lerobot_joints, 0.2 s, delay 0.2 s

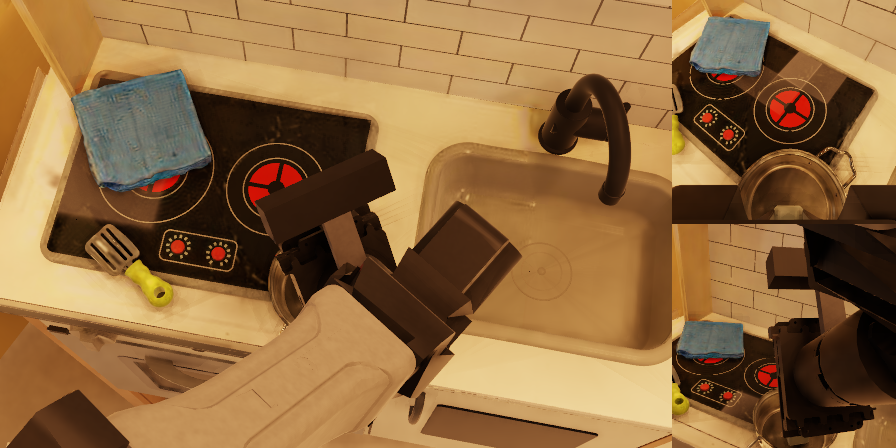R joints -33 97 53 -29 -41 -63, 309 -101 37, 53 44 -73, 61 -79 -4, 20. Camera 97 -145 780, 35 6 -94, 18 -98 0
{"j1.pos": -32.7, "j2.pos": 97.2, "j3.pos": 52.5, "j4.pos": -29.1, "j5.pos": -40.9, "j6.pos": -63.2, "grip.pos": 28}

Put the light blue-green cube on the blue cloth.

{"j1.pos": -32.5, "j2.pos": 93.3, "j3.pos": 56.5, "j4.pos": -35.7, "j5.pos": -41.6, "j6.pos": -62.8, "grip.pos": 0}
